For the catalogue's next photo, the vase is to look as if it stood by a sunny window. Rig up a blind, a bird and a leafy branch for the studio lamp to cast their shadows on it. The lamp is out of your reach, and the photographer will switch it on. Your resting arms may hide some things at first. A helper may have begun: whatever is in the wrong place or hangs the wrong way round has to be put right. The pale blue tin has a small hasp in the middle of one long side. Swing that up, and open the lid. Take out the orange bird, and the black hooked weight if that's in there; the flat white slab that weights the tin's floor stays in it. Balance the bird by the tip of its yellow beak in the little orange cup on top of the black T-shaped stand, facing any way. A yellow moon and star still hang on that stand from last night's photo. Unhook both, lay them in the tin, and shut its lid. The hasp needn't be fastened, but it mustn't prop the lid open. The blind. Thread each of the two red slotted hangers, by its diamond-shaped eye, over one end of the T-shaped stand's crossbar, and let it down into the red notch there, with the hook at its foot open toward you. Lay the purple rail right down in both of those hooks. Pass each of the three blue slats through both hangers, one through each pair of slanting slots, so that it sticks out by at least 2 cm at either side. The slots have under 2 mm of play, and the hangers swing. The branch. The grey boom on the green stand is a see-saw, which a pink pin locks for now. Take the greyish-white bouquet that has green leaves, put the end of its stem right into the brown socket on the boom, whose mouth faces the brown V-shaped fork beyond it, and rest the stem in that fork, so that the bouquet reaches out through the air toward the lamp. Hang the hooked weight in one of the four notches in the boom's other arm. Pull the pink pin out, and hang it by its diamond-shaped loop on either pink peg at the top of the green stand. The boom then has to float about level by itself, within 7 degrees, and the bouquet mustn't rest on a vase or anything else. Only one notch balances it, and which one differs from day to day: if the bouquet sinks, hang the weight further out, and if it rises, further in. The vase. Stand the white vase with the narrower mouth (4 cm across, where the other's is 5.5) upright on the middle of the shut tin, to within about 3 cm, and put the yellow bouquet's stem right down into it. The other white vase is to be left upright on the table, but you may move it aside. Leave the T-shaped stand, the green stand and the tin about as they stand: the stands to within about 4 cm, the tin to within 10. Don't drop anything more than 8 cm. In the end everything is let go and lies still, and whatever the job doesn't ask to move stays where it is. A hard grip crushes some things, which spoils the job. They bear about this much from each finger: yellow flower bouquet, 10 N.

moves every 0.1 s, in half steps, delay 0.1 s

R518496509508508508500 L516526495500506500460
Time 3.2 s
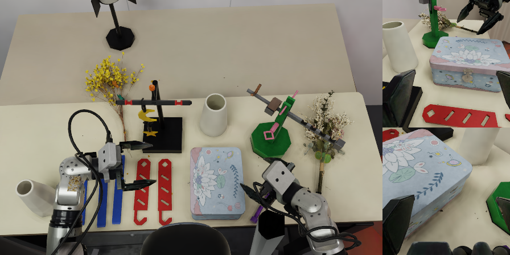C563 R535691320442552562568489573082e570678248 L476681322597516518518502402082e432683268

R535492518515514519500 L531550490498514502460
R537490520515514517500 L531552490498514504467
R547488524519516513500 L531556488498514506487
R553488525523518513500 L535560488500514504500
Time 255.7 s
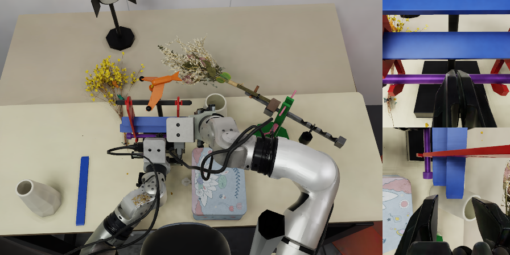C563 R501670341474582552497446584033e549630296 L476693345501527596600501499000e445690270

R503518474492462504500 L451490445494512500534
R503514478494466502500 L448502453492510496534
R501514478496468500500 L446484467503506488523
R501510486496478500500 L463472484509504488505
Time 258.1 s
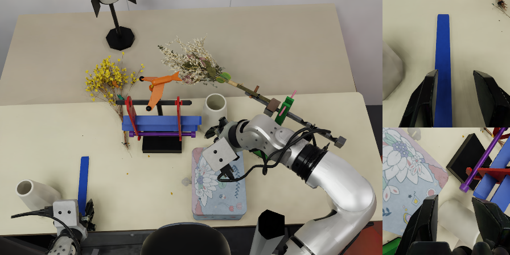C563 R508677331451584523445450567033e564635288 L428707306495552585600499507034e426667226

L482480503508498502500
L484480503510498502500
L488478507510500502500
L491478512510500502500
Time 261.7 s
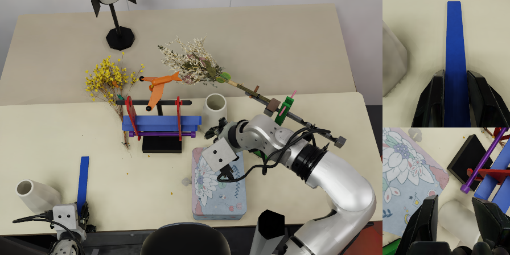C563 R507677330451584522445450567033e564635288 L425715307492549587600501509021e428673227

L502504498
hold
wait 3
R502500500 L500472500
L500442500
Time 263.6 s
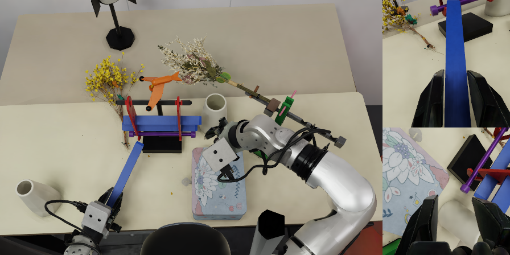C563 R508677330451584522445450567033e564635288 L453699311535523591590518461021e428673228

L569484521523540517490
L569486523523540519490
L565488521521536517490e502528546
L557490517519530515490e506526540
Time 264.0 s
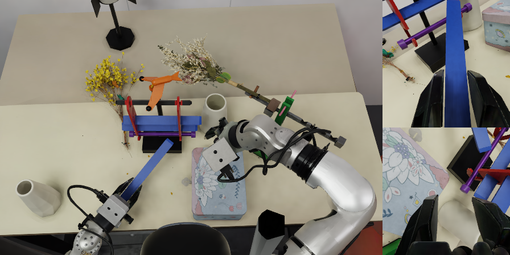C563 R508677330451584522445450567033e564635288 L466696316554516583576532444021e427678236

L545492512515524513490
L528494507511516511490
L524494507510514508490
L522492509512512507490
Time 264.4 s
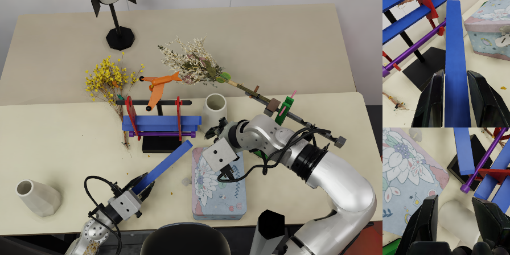C563 R508677330451584522445450567033e564635288 L473696318563515576566541437021e428681242

L524488509512512507490
L520488507512512505490
L520488507510512504490
L518488507510510504490
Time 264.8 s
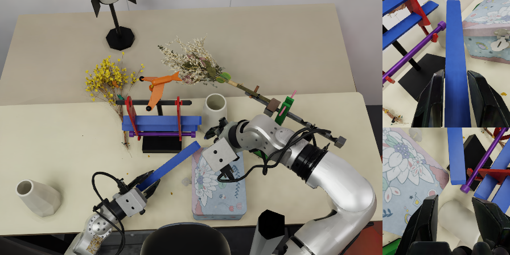C563 R508677330451584522445450567033e564635288 L476696319568515572560545434021e428682245

L518488507510510504490
L514490507510508504490
L508490504508506502490
L506488502508504500490
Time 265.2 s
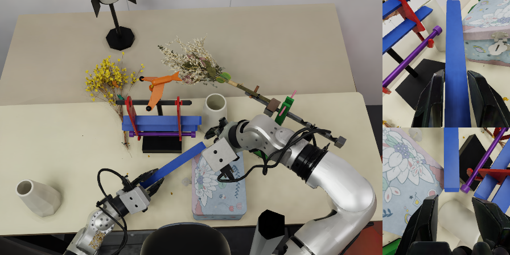C563 R508677330451584522445450567033e564635288 L479696320571515569556548432021e428683247

L504486502508502500490
L504486502508502500490
L504486502508502500490
L504486502508502498490
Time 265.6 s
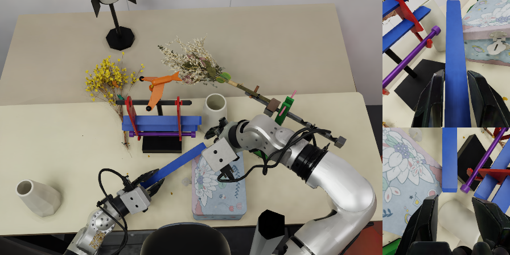C563 R508677330451584522445450567033e564635288 L479696320571515569555548432021e428683248

L502488502506502498490
L500492502
hold
hold
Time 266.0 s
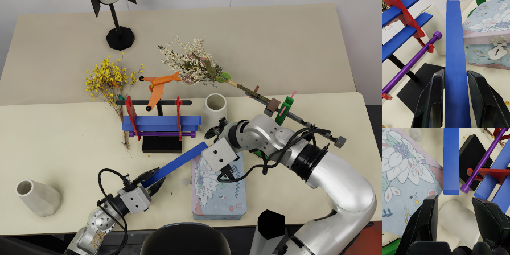C563 R508677330451584522445450567033e564635288 L480695320572513568555550433021e428683248

hold
R492516502498500500500
R486526505
R484530507
R488524509500502500500
R490518507
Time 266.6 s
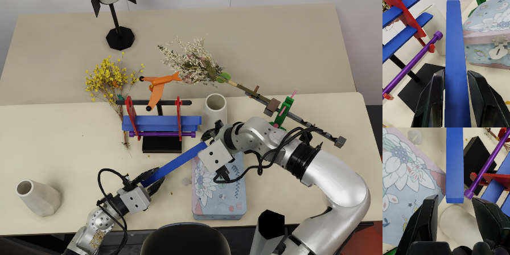C563 R505681331450584520445451568033e562637290 L479694320572513569555550433021e428683248

R492516506
R494514506
R492514506
R492514506
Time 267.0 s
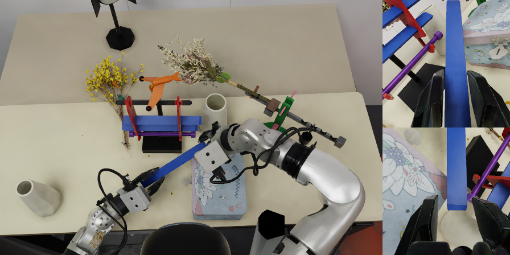C563 R504684331450584520446452569033e561638292 L479694320572513569555550433021e428683248

R494512504
R496506504
hold
hold
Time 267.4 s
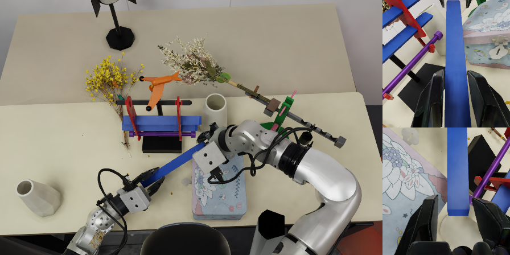C563 R503686332450584520446452569033e560639292 L479694320572513569555550433021e428683248

hold
R498500500502502500467
R500500500500502500467
R500500498500500500480
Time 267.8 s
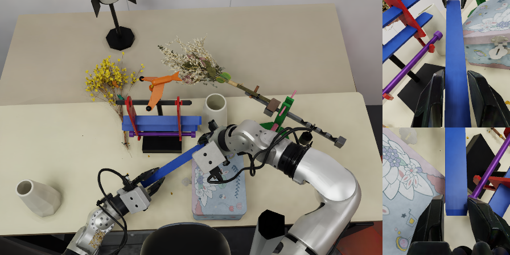C563 R503686332450584521446451569021e560639293 L479694320572513568555550433021e428683248

R500498500500500500480
R498500498500500500480
R498500498
R500500500
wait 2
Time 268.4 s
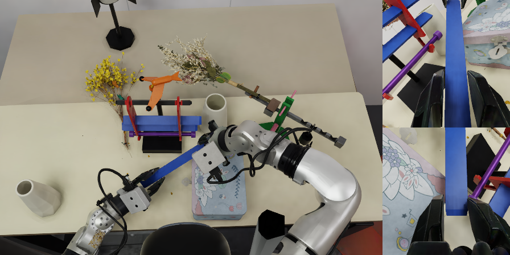C563 R503686332451584521446451569021e560639293 L479695320572513568555550433021e428683248

hold
L500500500500498500514
L500500500500498500513
L502500498500500500511
L502504498
L502504498
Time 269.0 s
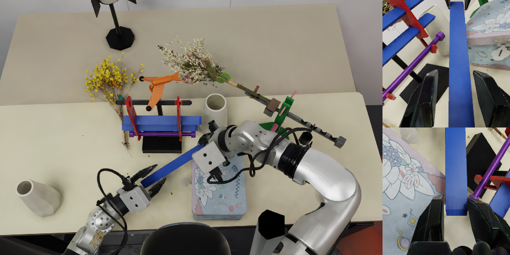C563 R503686332451584521446451569021e560639293 L479694321571512569556550434034e428683248

L500504498
hold
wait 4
R526486501496510496490 L487496485
R554472503492520492490 L471494471
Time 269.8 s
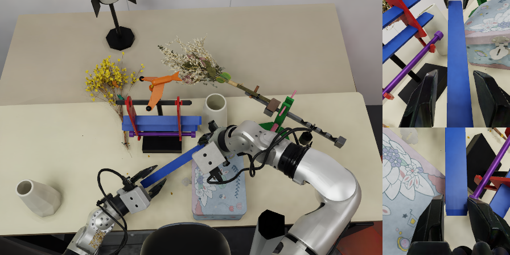C563 R504686332451585521446452569021e561639292 L479695320571513569555550433034e428683247

R566468503491526490490 L464486466
R566470501488528491490 L477472487501498486500
R568470499488530493490 L486468505499494476500
R562472499488530495490 L493472512497492474500
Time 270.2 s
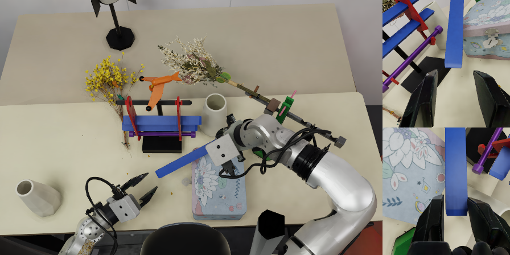C563 R515680333460588525454458578021e564635287 L474694316571512569557548433034e426680243

R562470499490530499490 L497478520493490472466
R566468499490534501490 L503478528492490468466
R558472501492530502490 L503484528489490471481
R552474501498532510490 L507488528486492467500
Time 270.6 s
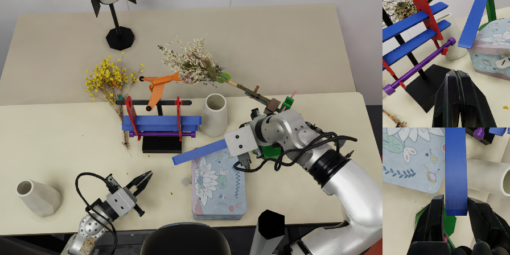C563 R527674333467590528469462587021e568632281 L474689319568502573568536436000e428682244

R550472501503534518490 L510484533484492463500
R542470500511534527490 L512482537482492457500
R526476499516528531490 L514484537480494459500
R516480497520526531490 L514486537480496459500
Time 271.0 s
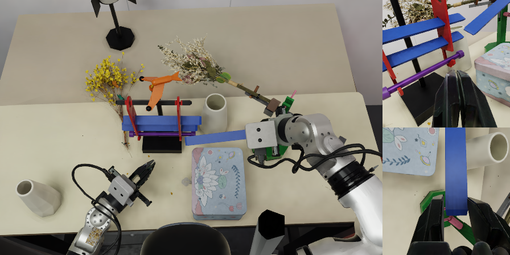C563 R536668334464585539492455589021e572632274 L475686325564493576576514437000e431686248

R510482495522524531490 L516486537478496459500
R493484518517510523490 L518488537478498459500
R484490537509496514490 L518488533478500463500
R488496537504494508490 L515492523483500473500
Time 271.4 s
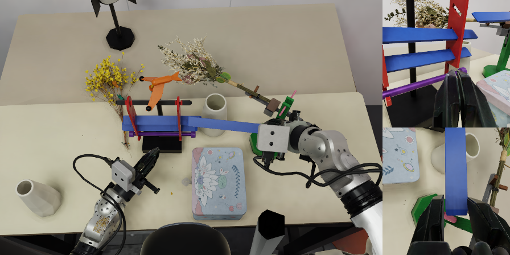C563 R537664335456572553508444582021e574632267 L478682332559486579579488439000e435690253

R504502534500494506490 L515494519485500477500
R506508530498488504490 L515492519487502477500
R506510530498486502490 L515492519489502477500
R511506527500490502490 L513496515489502481500
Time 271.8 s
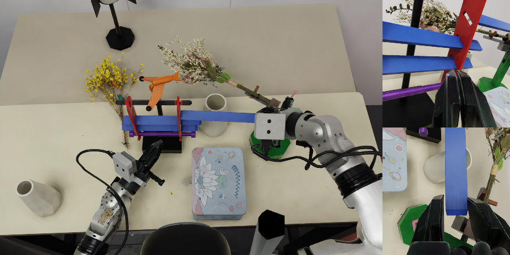C563 R534663341449570550504443582021e572633274 L480681336556484581576472442000e438691256

R509510518498494504490 L513494513491502484500
R509514512498496504490 L513492513491502484500
R510516508498498506490 L515492513491502482500
R508516508498498508490 L515492513491502482500
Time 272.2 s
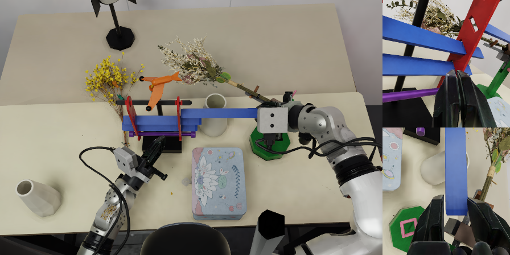C563 R535664345445569548500443582021e571634278 L481680339554483582573461444000e440692259

R506516508498498510490 L515490513493504484500
R504510506498498506490 L512492507495504490500
R506506502 L508496502496502494500
R506504500 L506496500
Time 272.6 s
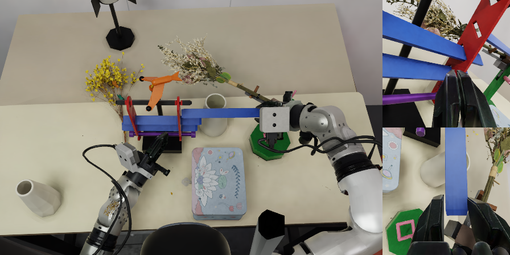C563 R535666346442567546499443582021e570636279 L482680340553482583569453445000e442693260

R504506500 L506494500
R504506500 L506494498
R504506500 L506494498
R504504500 L506494498
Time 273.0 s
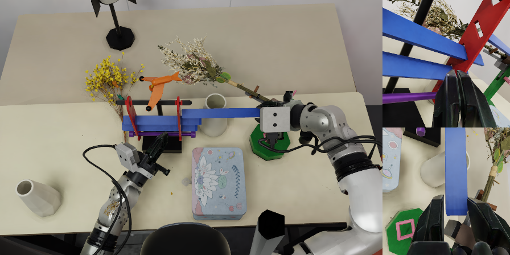C563 R535666346442567546500443582021e570636280 L482680341553483583569452446000e442693260

R502504500 L504496500
L504496500
hold
hold
